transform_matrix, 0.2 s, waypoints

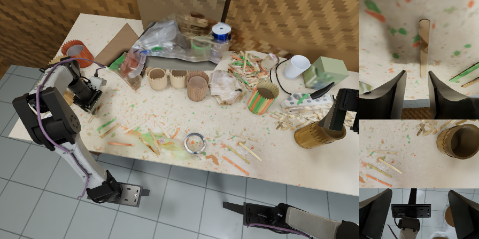R 273 -360 310, 50 -2 -87, -3 -100 1, 87. L 326 518 32, 1 0 -100, -27 -96 0, 32. Camera 38 53 747, 39 6 -92, 15 -99 0
right matrix: 0.867 -0.030 0.498 0.273 -0.023 -1.000 -0.020 -0.360 0.498 0.006 -0.867 0.310; gripper: 0.087
left matrix: 0.964 -0.267 0.009 0.326 -0.267 -0.964 0.000 0.518 0.009 -0.002 -1.000 0.032; gripper: 0.032

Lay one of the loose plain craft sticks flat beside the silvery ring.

left matrix: 0.967 -0.257 -0.005 0.328 -0.257 -0.966 -0.008 0.510 -0.003 0.009 -1.000 0.019; gripper: 0.031
